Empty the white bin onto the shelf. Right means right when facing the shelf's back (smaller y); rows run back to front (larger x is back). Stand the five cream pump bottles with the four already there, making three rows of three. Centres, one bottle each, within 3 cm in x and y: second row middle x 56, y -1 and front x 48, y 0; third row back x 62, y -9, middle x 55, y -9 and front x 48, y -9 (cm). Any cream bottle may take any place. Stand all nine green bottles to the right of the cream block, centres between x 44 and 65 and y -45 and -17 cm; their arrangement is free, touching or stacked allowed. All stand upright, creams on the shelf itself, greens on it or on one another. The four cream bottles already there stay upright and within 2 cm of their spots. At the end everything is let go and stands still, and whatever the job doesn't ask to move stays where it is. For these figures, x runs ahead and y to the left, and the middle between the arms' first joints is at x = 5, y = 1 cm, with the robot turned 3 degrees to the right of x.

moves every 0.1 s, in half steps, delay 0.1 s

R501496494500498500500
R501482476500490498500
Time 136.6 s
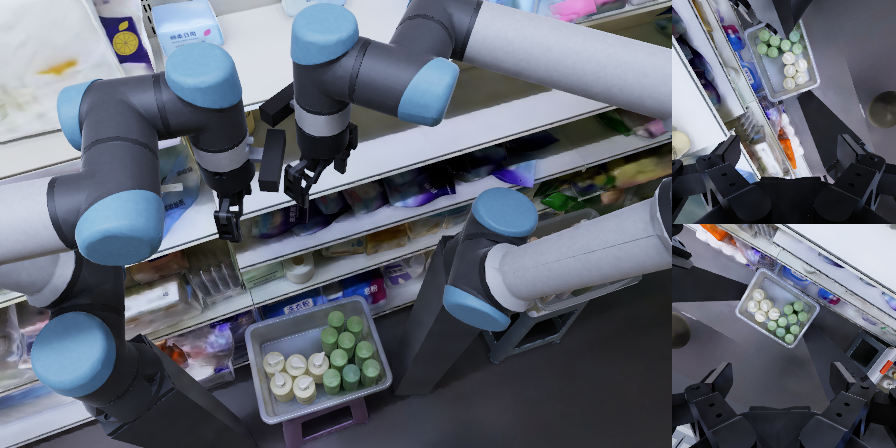C559 R493655362496600499565503576085 L460660351497600499494499400085

R507460448500480498500
R514438419502470496500
R528422395502460496500
R542408376503452494500
R561396367503446494500
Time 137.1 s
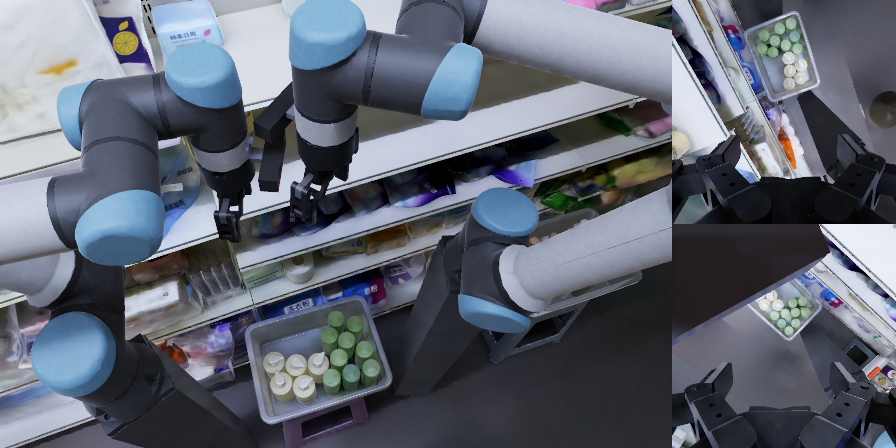C559 R497641344498600500545501589085 L460660351497600499494499400085

R584386364505442495500
R608382367505438495500
R629382377507436495500
R646384396507434495500
R655388419506436497500
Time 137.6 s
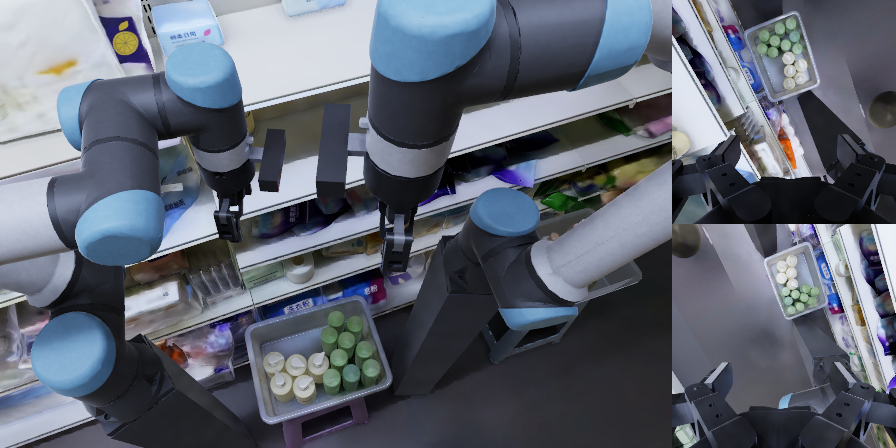C559 R522613314501600504498496600085 L460660351497600499494499400085

R661396442506438497500
R654406465506442497500
R643418486506448497500
R625430502506454499500
R603446511506462499500
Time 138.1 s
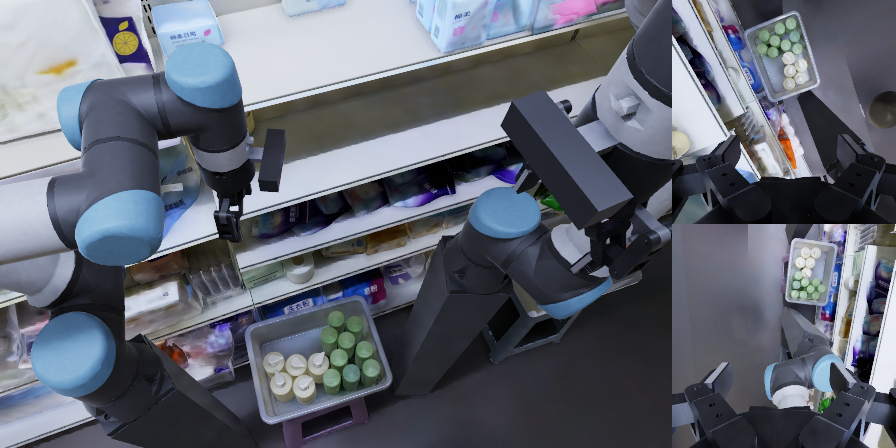C559 R556592307500600508455493589085 L460660351497600499494499400085

R575460514504470499500
R545478512502482498500
R519492506502492500500
R506500503
hold
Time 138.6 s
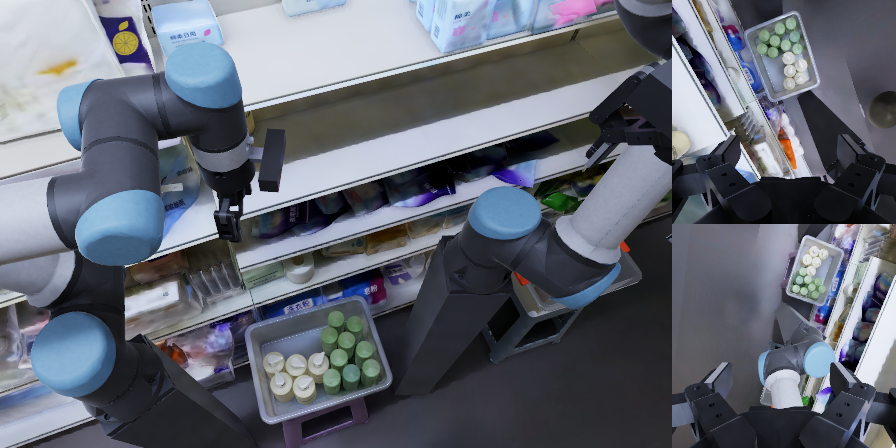C559 R566586309498599510443491582085 L460660351497600499494499400085

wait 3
L504502501
L512510502499494504500
L526524503501488510500
L540538505502480516500
L554552507503476521500
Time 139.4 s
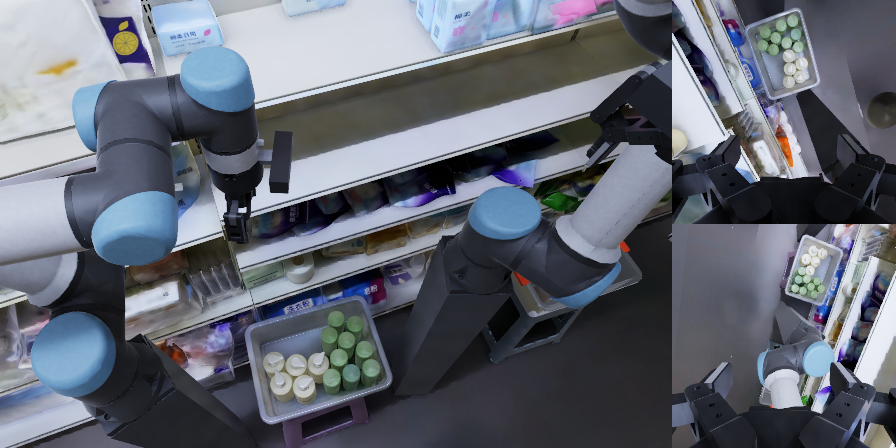C559 R567586309498599510443491582085 L464663351491600499500499400085

L563566508505470525500
L572582507508466529500
L574598505512462532500
L574612501516462534500
L573628499520460535500
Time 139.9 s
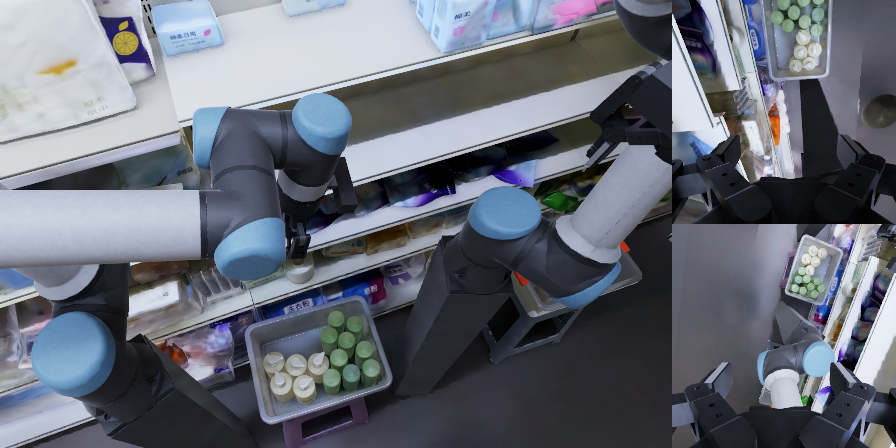C559 R567586309498599510443491582085 L479683353469595501527509404085

L569642495524460535500
L560654491530460536500
L550664488534462537500
L536672486538464537500
L524678485540466535500
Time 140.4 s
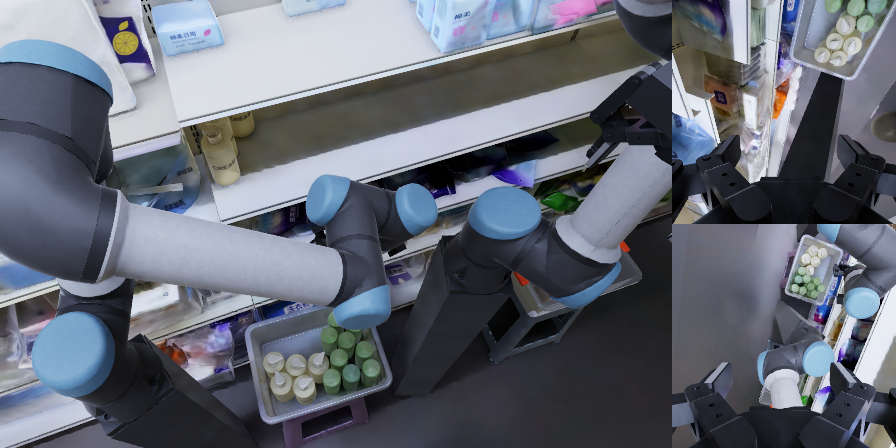C559 R567586309499599510443491582085 L492718351442581507547541422085

L508678483542470534500
L494674483545474530500
L482666484545478528500
L472656486543480524500
L463642487540484521500
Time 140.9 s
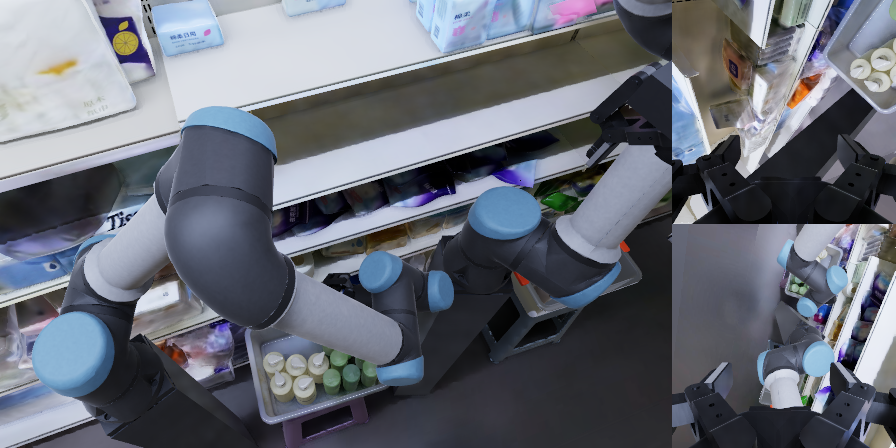C559 R567586309499599510443491582085 L491757347423561518547574452085

L459626491536488519500
L461608493532492516500
L464588495527496511500
L470564496521498509500
L480538497513498506500
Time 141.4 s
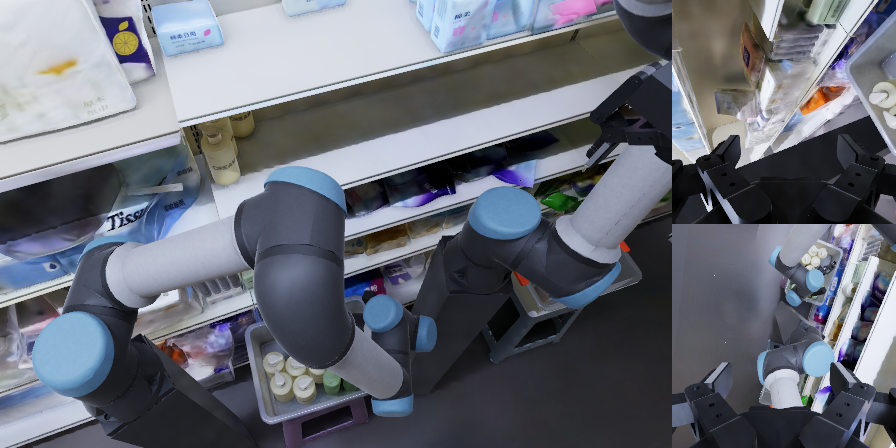C559 R567586309499599510443491582085 L483780345415547525541588475085

L490518499506498503500
L496506499
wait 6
L500502500
L503508494506500499500
L508520487514502498500
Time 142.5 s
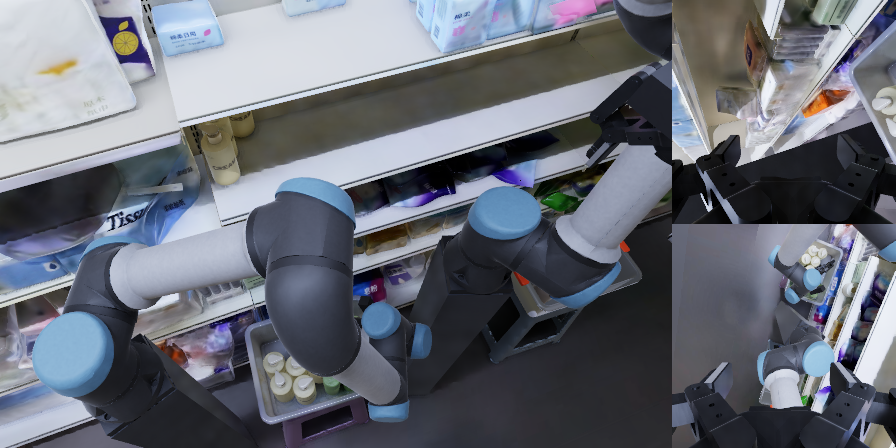C559 R567586309499599510443491582085 L482782345414545526540589478085

L511532479523502497500
L515542474529504494500
L518550466534504490500
L519558460538506487500
L520566456542504485500
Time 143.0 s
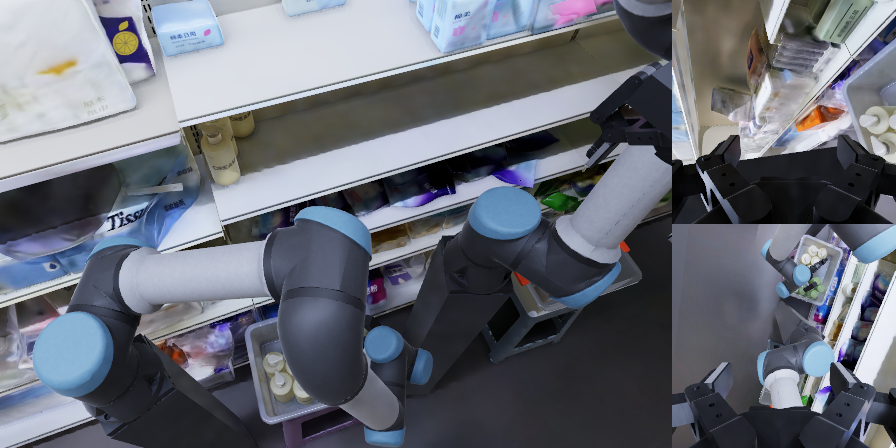C559 R567586309499599510443491582085 L484792338418542538544590498085

L516572454547506482500
L515576449549506478500
L511580449549510476500
L509584449550510472500
L505586448548510468500
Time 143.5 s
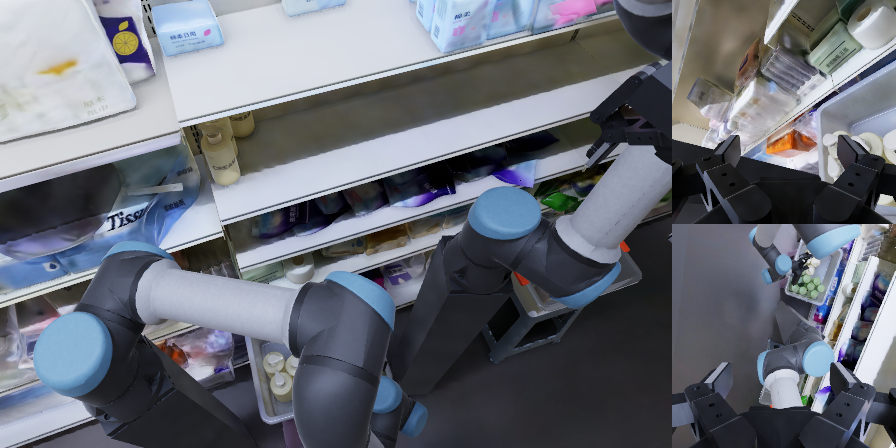C559 R567586309499599510443491582085 L487809327427536558559576527085

L500584450547510464500
L496582453545512463500
L491582457543512463500
L489578460539512461500
L488574464535512460500
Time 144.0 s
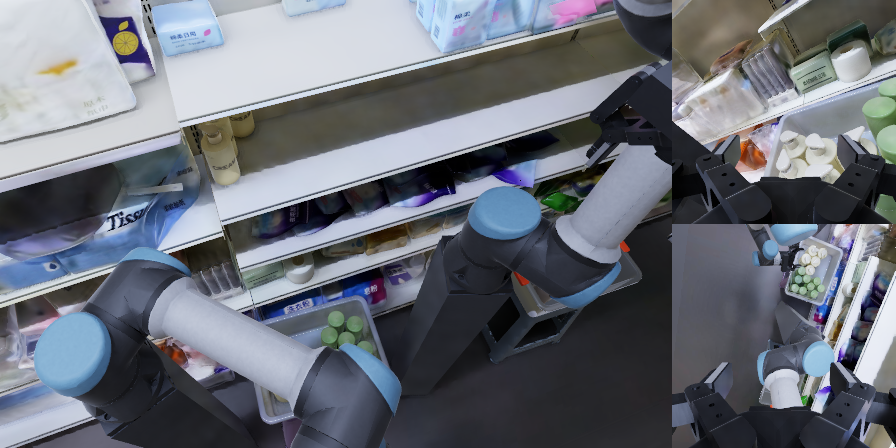C559 R567586309499599510443491582085 L485828317443531576580543543085

L488568468533512462500
L487562474529512465500
L487554478524510467500
L488546482518510470500
L492538487513508475500
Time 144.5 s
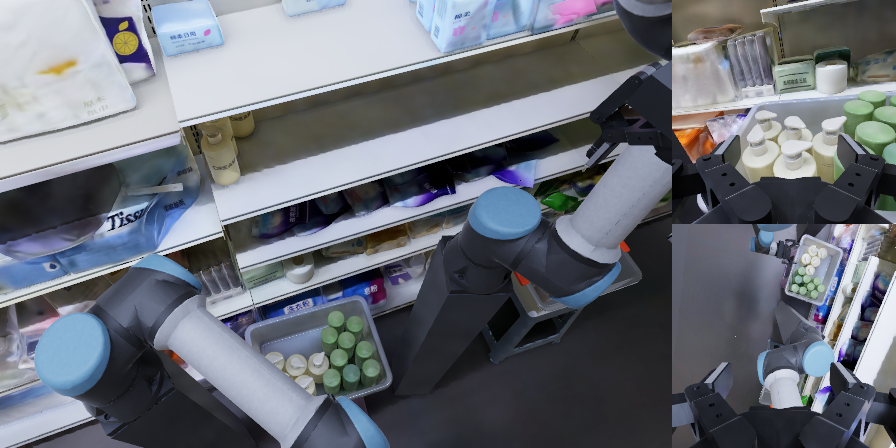C559 R567586309499599510443491582085 L482842311457527586590509542085

L495528491510506483500
L499516494507504489500
L501508496503502494500
hold
hold
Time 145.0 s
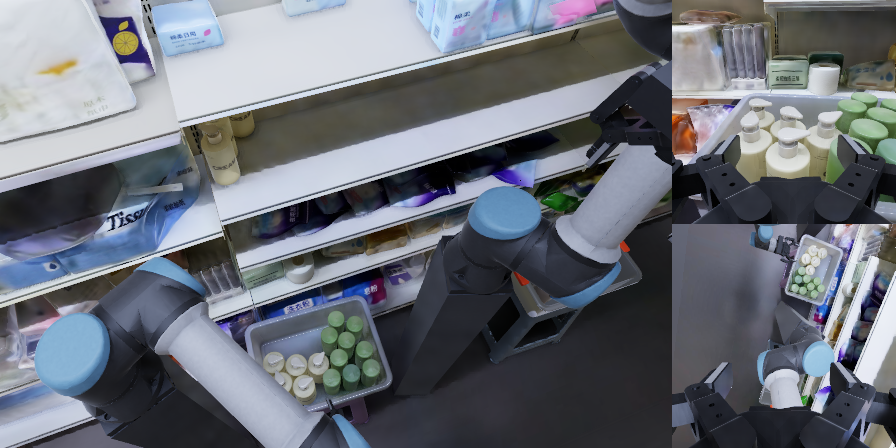C559 R567586309499599510443491582085 L481845310462526589592500539085

hold
hold
L497506508500500500461
L494512515500500500461
L491518521500500500463
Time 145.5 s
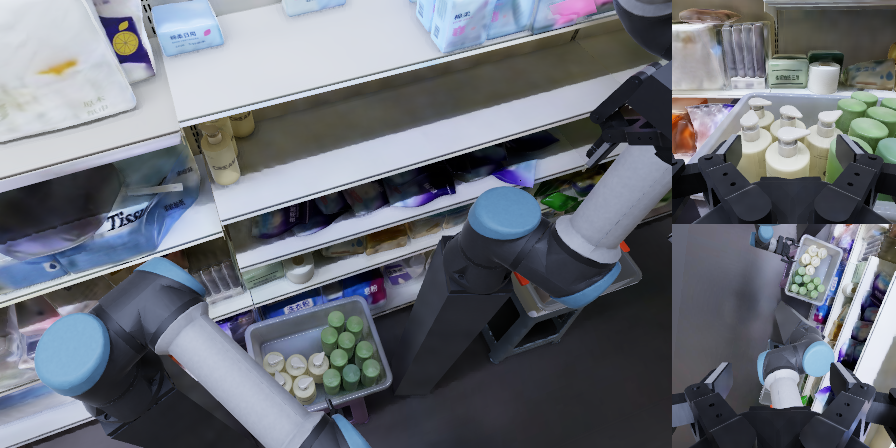C559 R567586309499599510443491582085 L480846311462526589592500539067

L493520521500500500479
L493520521500500500494
L493520521
L494520519
L494522519
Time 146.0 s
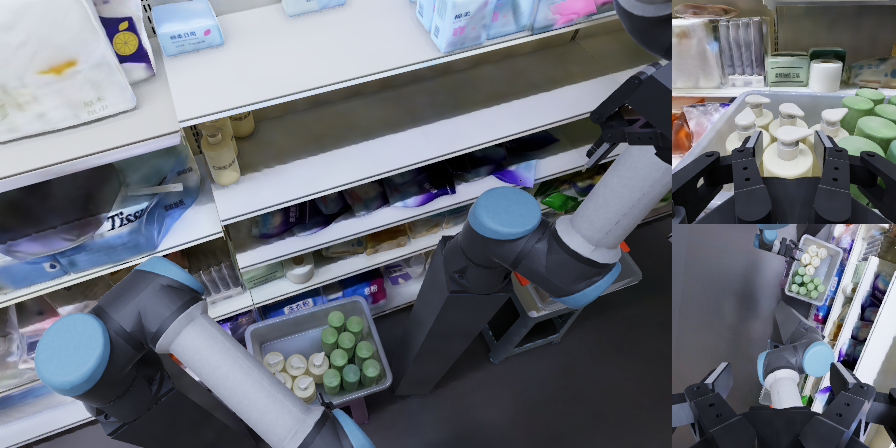C559 R567586309499599510443491582085 L478851316462526589592500539046

L494526515
L494526515
L496528514
L496526514
L496526514
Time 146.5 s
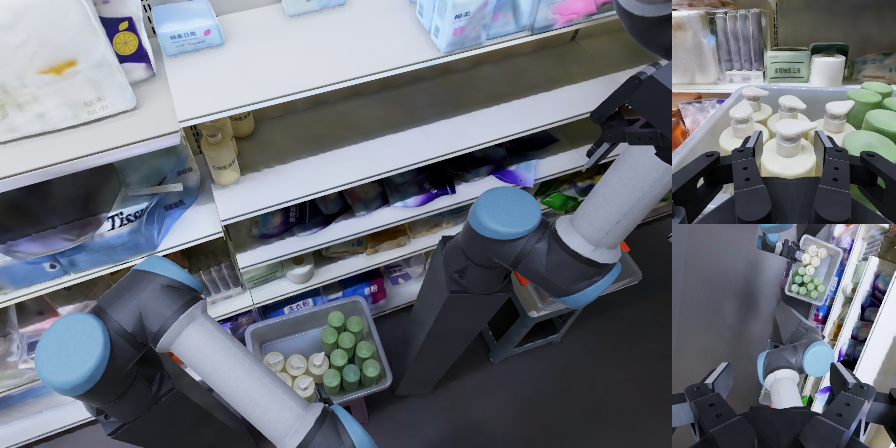C559 R567586309499599510443491582085 L477856319462526589592500539046

L494522515
L494518517
L494516517
L494512517
L494510519
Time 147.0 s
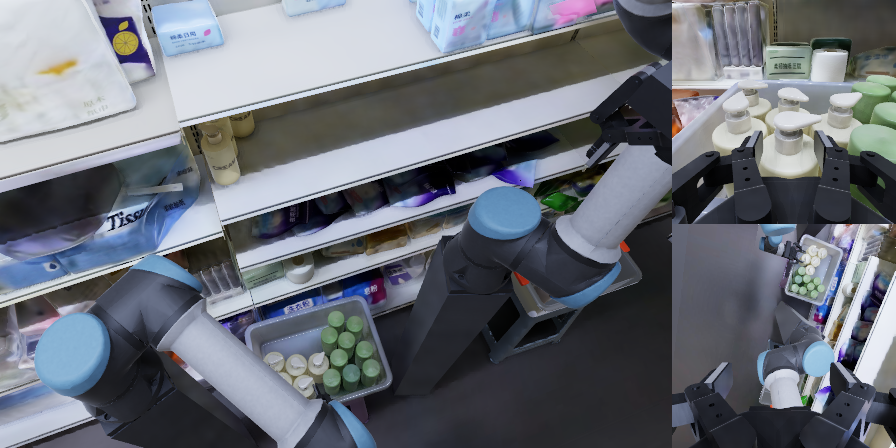C559 R567586309499599510443491582085 L475860323462526589592500539046

L494506519
L494506519
L494504515
L494504513
L497502508500500500460
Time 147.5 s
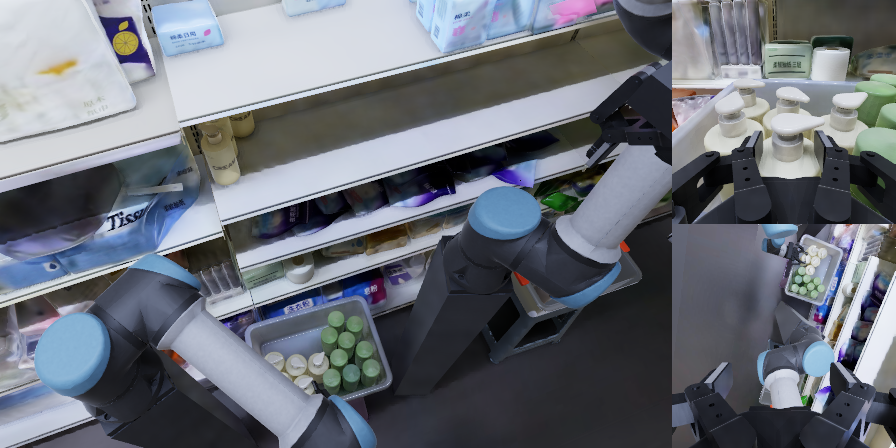C559 R567586309499599510443491582085 L474861327462526589592500539046

L498500504500500500460
L498500502500500500460
L498500502500500500471
L500500502500500500472
L500500500500500500472
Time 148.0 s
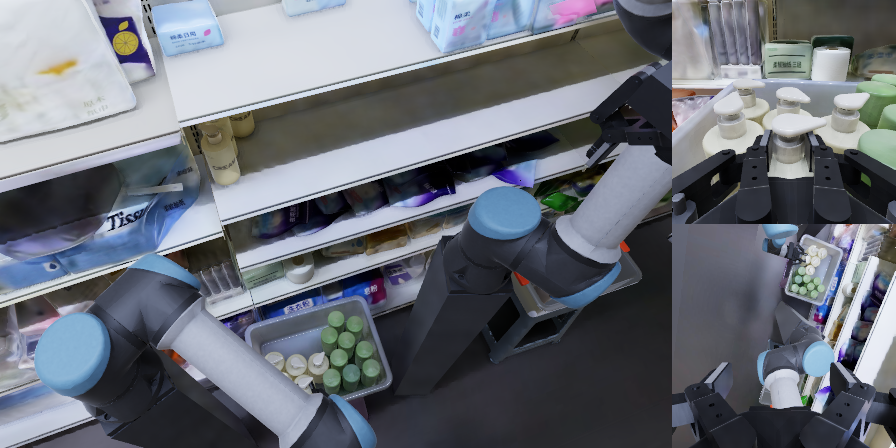C559 R567586309499599510443491582085 L474862327463526589592500539028

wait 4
L500492500
L500484500
L500472500
L502468498
L504464499
L504464497
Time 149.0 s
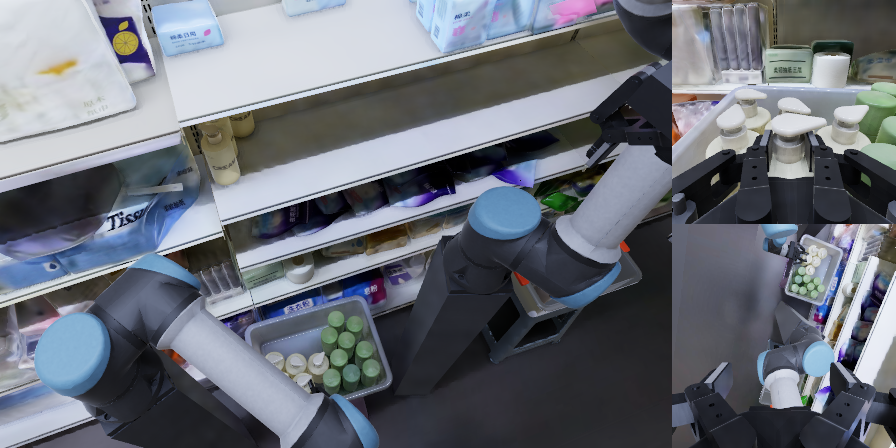C559 R567586309499599510443491582085 L473856328462526589592500539028

L504464497
L504466497
L504466497500498500490
L504466497500496500490
L504464497500494500490
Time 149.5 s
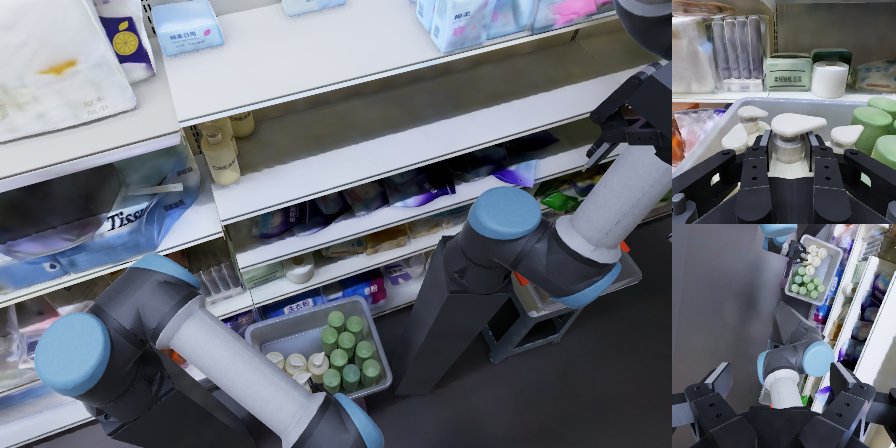C559 R567586309499599510443491582085 L473849327462526589592500540028

L504464497500492500490
L504462497500492500490
L504466499500494500490
L502464498500494500490
L502464498500494500490
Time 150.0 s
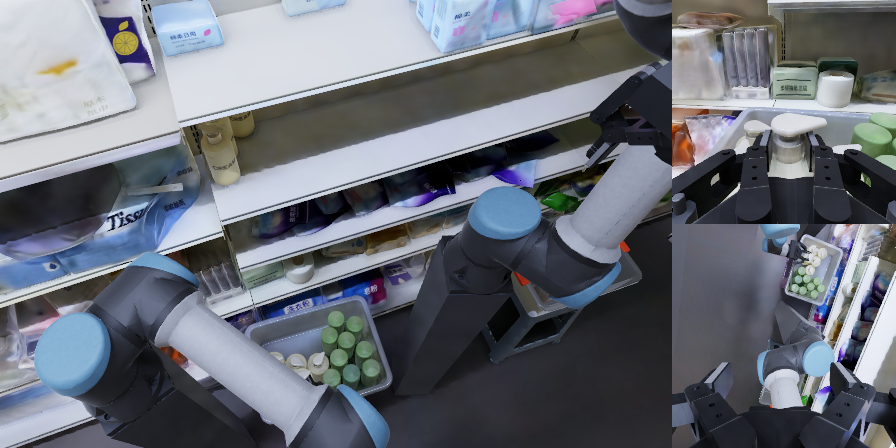C559 R567586309499599510443491582085 L473842328457525587590500544028

L502462496500492500490
L504464497500494500490
L504462499500494500490
L504464499500494500490
L502464498500494500490
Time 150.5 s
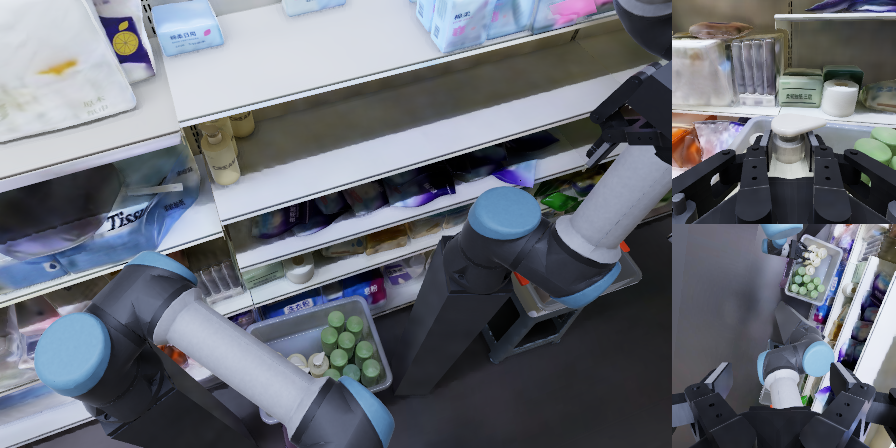C559 R567586309499599510443491582085 L473835328453525585588500548028

L502466496500494498490
L502462498500494498490
L504462499500492500490
L502462498500492500490
L502466496498494500490
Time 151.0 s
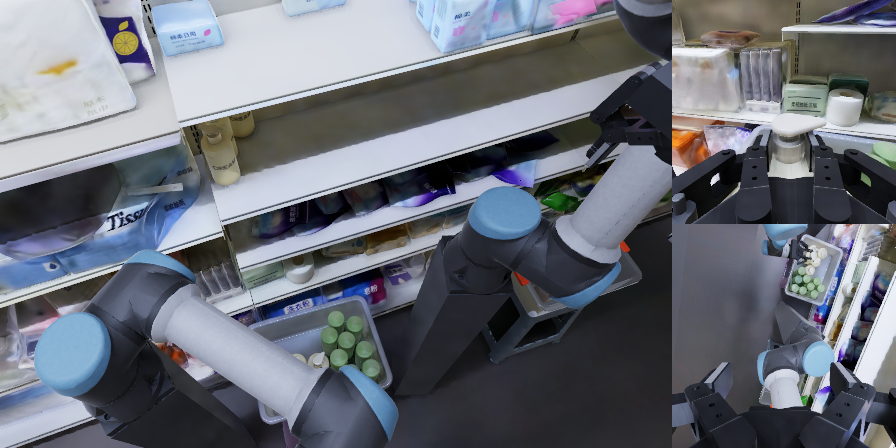C559 R567586309499599510443491582085 L473828327449525582585500553028

L502478496
L504488499
L504496499
L504496499
L504496497
L504496497
L504498499
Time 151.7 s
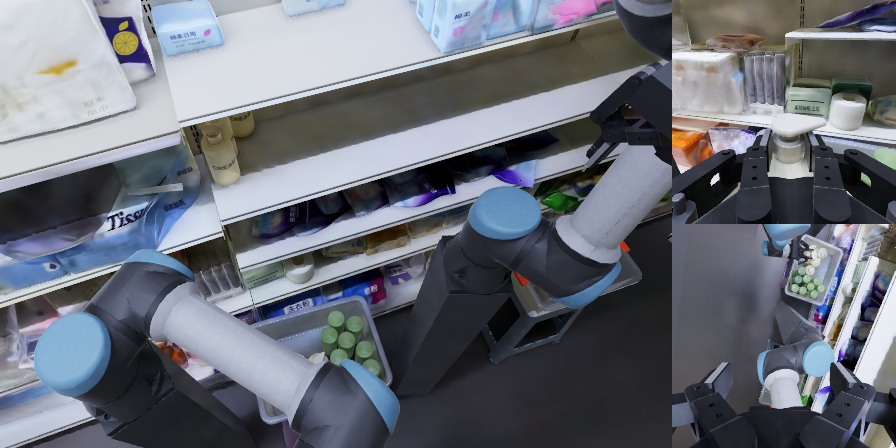C559 R567586309499599510443491582085 L473825327448526581584500554028

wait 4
L508494501
L530474506496502499490
L560446516492504499490
L591414532486508498490
L611384550484512498490
L622352572484516498490
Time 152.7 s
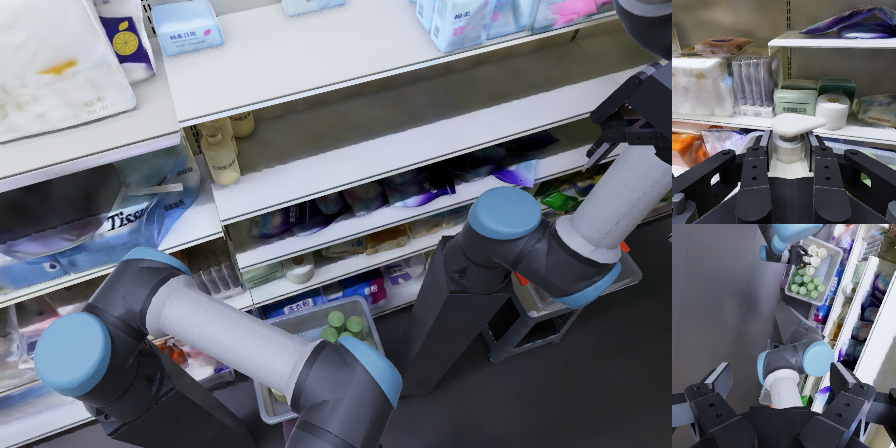C559 R567586309499599510443491582085 L488811332452533581586503550028

L625324595486516496490
L616298618489518495490
L599276640493518495490
L573260656497518496490
L543250667502516496490
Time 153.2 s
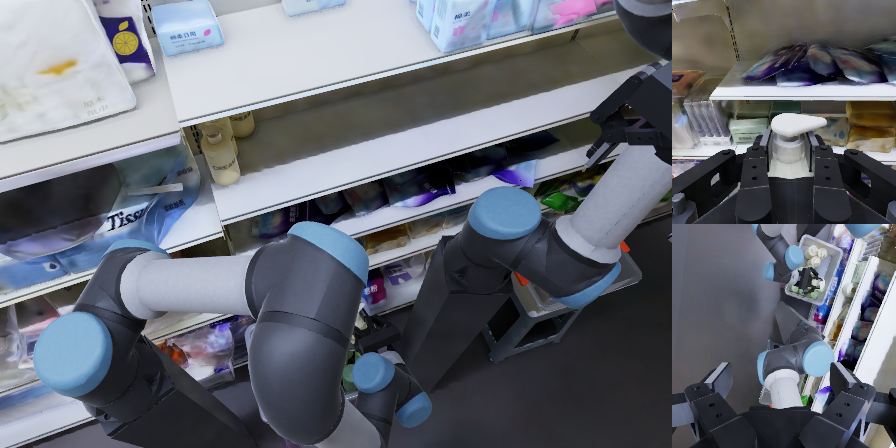C559 R567586309499599510443491582085 L513764359464541584593504537028

L511248669506516497490
L481254665512514500490
L454268653514510500490
L436288637516506502490
L427314614516504502490
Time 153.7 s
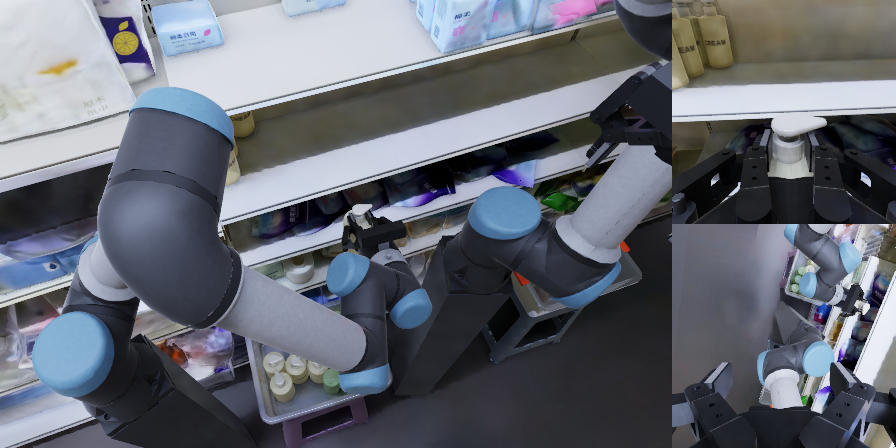C559 R567586309499599510443491582085 L509710395473534590596500528028

L428348590514502504490
L440386563512502502490
L459432537506500501490
L482470516
L495494505
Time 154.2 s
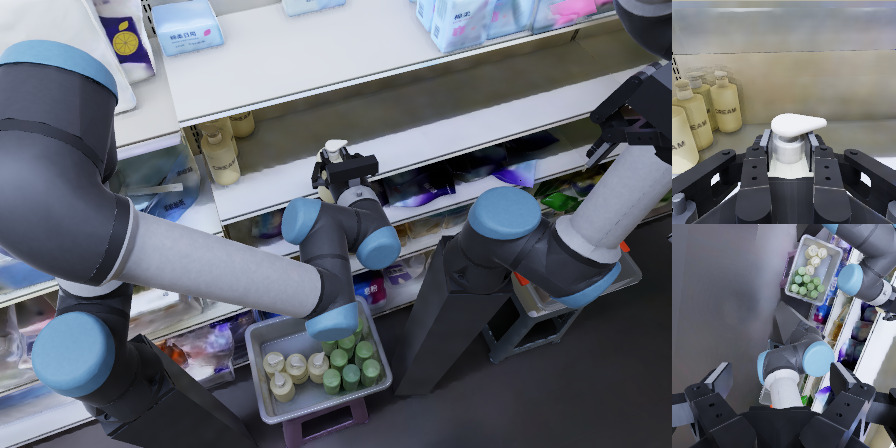C559 R567586309499599510443491582085 L497686409473527593596500528028

hold
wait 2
L501502506
L500504518500498500490
L497508538498496500490
L492512560498492500490
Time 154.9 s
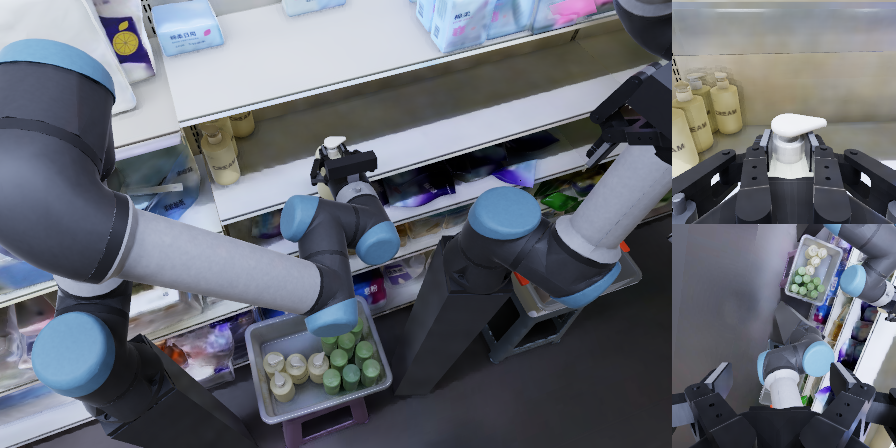C559 R567586309499599510443491582085 L496686412472527592596500529028

L488514579496490499490
L482516594496488499490
L472516607496488499490
L461518616496486499490
L448518624498486500490
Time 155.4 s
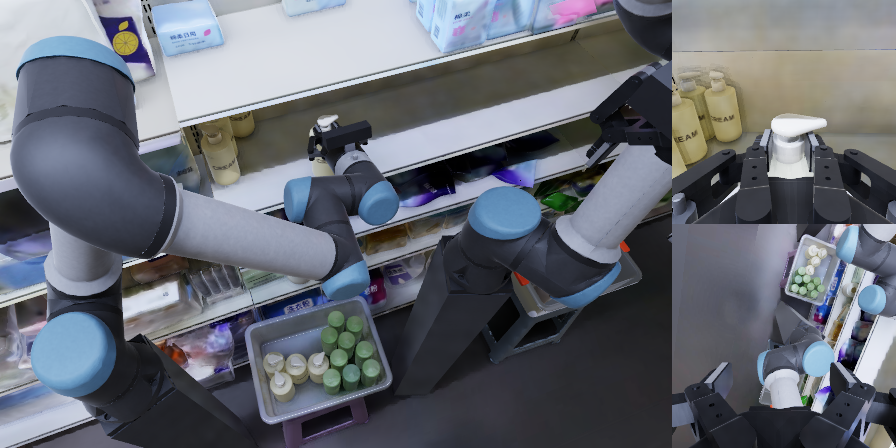C559 R567586309499599510443491582085 L491689433464530589593500537028

L437518627498486500490
L426516624500486500490
L416514618500486500490
L411514610502488500490
L411514598502490500490
